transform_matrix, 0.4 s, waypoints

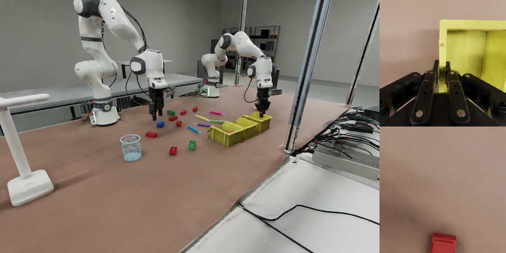R 409 -383 116, 1 -2 -100, 58 -82 2, 78. L 713 208 72, 14 -8 -99, -6 -100 7, 10. Camera 1295 -925 505, -69 61 -40, 66 75 0
right matrix: 0.816 0.577 0.009 0.409 0.577 -0.816 -0.022 -0.383 -0.005 0.023 -1.000 0.116; gripper: 0.078
left matrix: 0.988 -0.062 0.145 0.713 -0.052 -0.996 -0.076 0.208 0.149 0.067 -0.987 0.072; gripper: 0.010

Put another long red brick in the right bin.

right matrix: 0.903 0.430 -0.001 0.363 0.430 -0.903 0.001 -0.419 -0.001 -0.001 -1.000 0.119
left matrix: 0.988 -0.063 0.144 0.713 -0.052 -0.996 -0.076 0.208 0.148 0.067 -0.987 0.072; gripper: 0.000
